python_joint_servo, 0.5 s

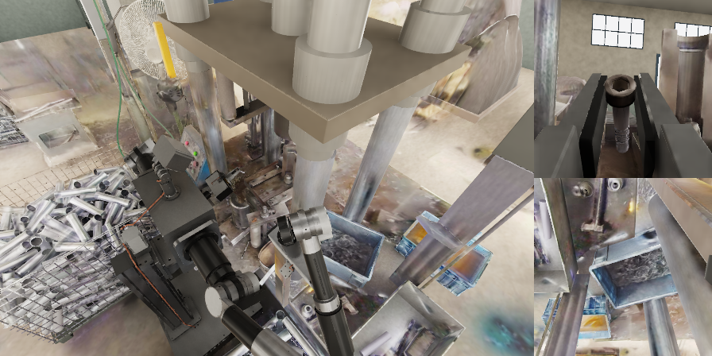R joints 59 22 16 -110 134 131 -118, 179 -488 547, 29 1 -96, -1 100 1, 82. L joints 72 71 157 119 -97 65 -85, 361 159 300, 92 -7 39, -11 -99 7, 12. Camera -87 -676 1238, 42 54 -73, 79 -61 0
right.servo_j([1.034, 0.392, 0.271, -1.919, 2.342, 2.288, -2.059])
right.gripper.move(0.082)
left.servo_j([1.258, 1.237, 2.740, 2.080, -1.694, 1.133, -1.492])
left.gripper.move(0.012)

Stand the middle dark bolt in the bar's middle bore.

left.servo_j([1.063, 1.567, 2.525, 2.007, -2.154, 1.445, -1.001])
left.gripper.move(0.000)
